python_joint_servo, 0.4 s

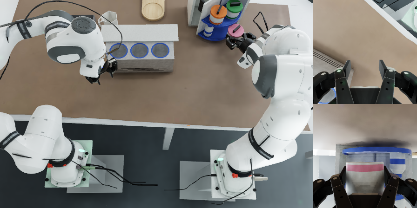R joints 15 13 -23 -135 135 136 28, 643 -396 68, 85 37 -38, -41 91 -2, 71. L joints 81 61 -132 -148 41 96 71, 286 214 172, 0 0 -100, -59 80 0, 60. Camera -187 -27 1094, 37 1 -93, 6 -100 1
right.servo_j([0.269, 0.229, -0.393, -2.349, 2.358, 2.370, 0.488])
right.gripper.move(0.071)
left.servo_j([1.416, 1.061, -2.304, -2.582, 0.722, 1.677, 1.247])
left.gripper.move(0.060)

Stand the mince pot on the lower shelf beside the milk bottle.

right.servo_j([0.274, 0.313, -0.373, -2.258, 2.380, 2.410, 0.533])
right.gripper.move(0.031)
